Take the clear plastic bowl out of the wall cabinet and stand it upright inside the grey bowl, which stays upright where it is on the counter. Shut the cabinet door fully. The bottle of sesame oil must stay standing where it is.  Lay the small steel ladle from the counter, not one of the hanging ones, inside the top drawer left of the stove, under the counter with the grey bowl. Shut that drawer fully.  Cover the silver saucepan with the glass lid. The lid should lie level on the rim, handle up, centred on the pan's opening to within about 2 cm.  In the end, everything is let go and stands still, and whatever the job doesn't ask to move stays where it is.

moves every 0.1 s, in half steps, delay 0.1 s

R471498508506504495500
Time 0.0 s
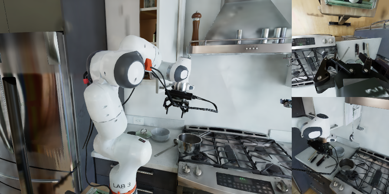C513 R544586477489599507407487536088e474507379

R443496517509506492500
R418494524514510487500
R400488527519512485500
R395486526521514483500
R394486521523514484500
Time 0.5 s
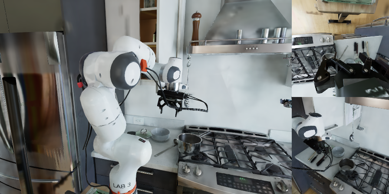C513 R532585482496599511408492538088e470509374

R399482525523514484500
R402480528523514486500
R405478533522514488500
R409474540522512488489
R415470548520512489489
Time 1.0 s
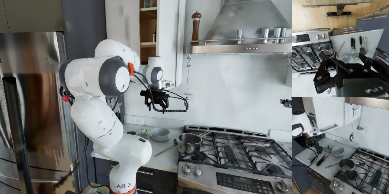C513 R513581489508597523410497544081e462513364

R419466551520512489492
R423462557517512490492
R428460560517512490491
R432456564517510492494
R433450566517510492491
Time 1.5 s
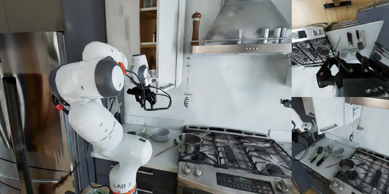C513 R501576498516594530413500549069e458515362

R434446570516510494491
R440448570514510494493
R456460558510508495500
R468468553507508496491
R478472548507508496491
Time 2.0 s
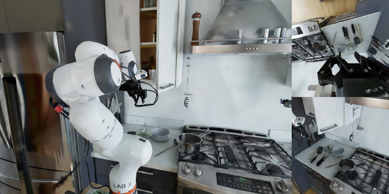C513 R489569507521591536414499552057e456514364

R485472546506506493494
R488474540506506493500
R492476535506506493500
R495478532506506493500
R498480529504506495500
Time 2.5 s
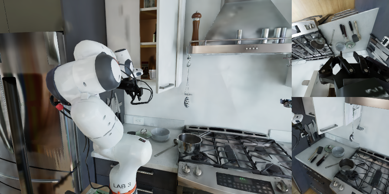C513 R485566512523589539415499553050e455513367

R499480527504506495500
R499480527504506495500
R499480527504504495500
R500484521504504495500
R503486518502504494500
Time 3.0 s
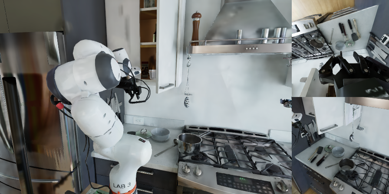C513 R483564515525588540416499554050e455513369

R506488514502504494500
R508490515
R509490513
R509490513
R507492510
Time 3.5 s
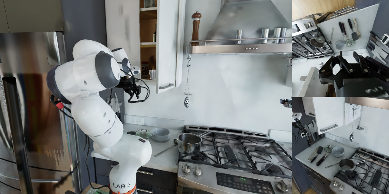C513 R483564516526588540417500555050e454513370

R504494507
R503498505
hold
hold
hold
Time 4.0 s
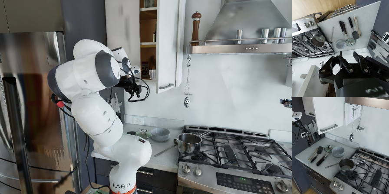C513 R484563517527587540417501556050e456512372

hold
R498490506502498501500e508498500
R501462525508498502500e528488512
R509424557513496504500e558478529
R521388592517496505500e590466557
R541366626521498506500e616460590
R561362655522502502500e622460625
R581372680521506498500e613468656
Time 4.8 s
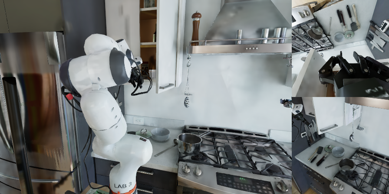C513 R491541531529581552417495555050e465509380

R590388693520512489500e591482676
R585400695520514481500e563496685
R570408683520516475500e532508678
R548414659519516470500e508518659
R527422629517512471500e492520629
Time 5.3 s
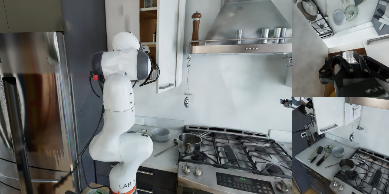C513 R508522561544568559422496562050e478506404

R512438589512508479500e490518593
R506458552508506488500e492512556
R503474524504504495500
R502484507
R502492501
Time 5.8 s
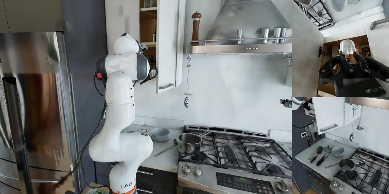C513 R509515573551560562424499564050e477508417

R501496496
R499500496
R499502496
R499502496
R499502496
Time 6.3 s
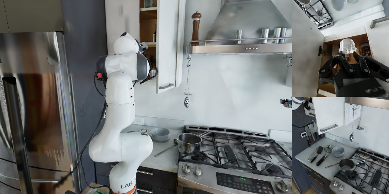C513 R509515573552560561424499565050e477508417

hold
hold
hold
hold
R527502516
R551504533
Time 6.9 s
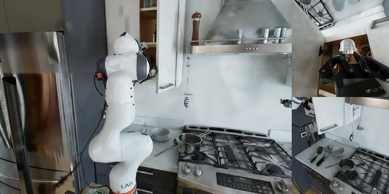C513 R510515573552560561424500565050e477509419

R571504550
R580508563499496502493
R581506571501494502493
R580504575504494501495
R571514572504494501500
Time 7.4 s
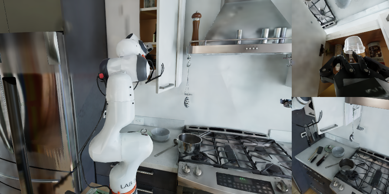C513 R525517580554561558426502567043e478512427

R556520566504492501500
R543524558504492501500
R532518547506492502500
R527516537505494504500
R521514529505494504500
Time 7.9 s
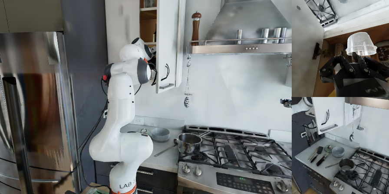C513 R531522588554561558426502567043e479516435

R517512526505494504500
R516510523505494504500
R517510521505494504500
R517510521505494504500
R517510521505494504500
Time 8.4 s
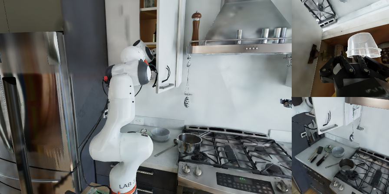C513 R533525590554561558426503567043e480517438

R515508519505494504500
R512504516505494504500
R511500513505494504500
R509496511505494504500
R509496511505494504500
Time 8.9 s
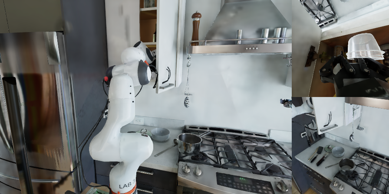C513 R534527591555561558426503567043e480518439

R509496511505494504500
R508498509503494503500
R505500506
hold
R495500503
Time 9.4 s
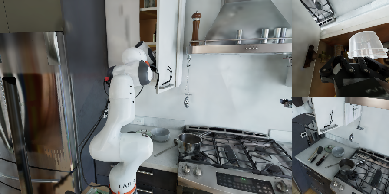C513 R536526592552560560424500565043e481518439

R494500500
R496500499
hold
hold
hold
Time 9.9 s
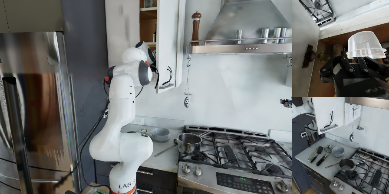C513 R535526592552560561424500565043e481518439

hold
hold
hold
R499500498500500500460
R499500498500500500460
R499500498500500500460
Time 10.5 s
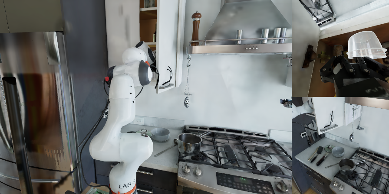C513 R535526592552560561424500565031e481518439

R499500498500500500470
R499500498500500500479
R499500498500500500488
R501504498500500500490
R501508498498500499491
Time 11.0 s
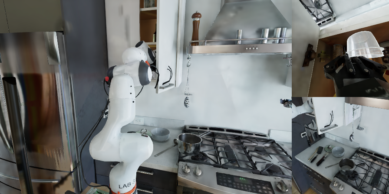C513 R535525592552560561424500565010e481518438

R501508498498500499491
R501508498
R501508498
R501506498
R501506498
R494482484498502499491
R487458471500504500491
R472460446498508499491
R456464423498512499491
R442474404499516502492
R452484415501514502492
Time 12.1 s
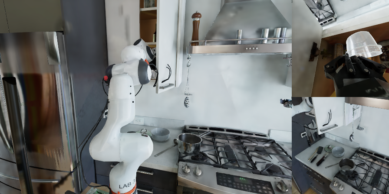C513 R531522587554560559425502566008e480515434

R453490409501516502493
R456494406503516503493
R452496399503518503493
R458494415503516503493
R457498412503516503493
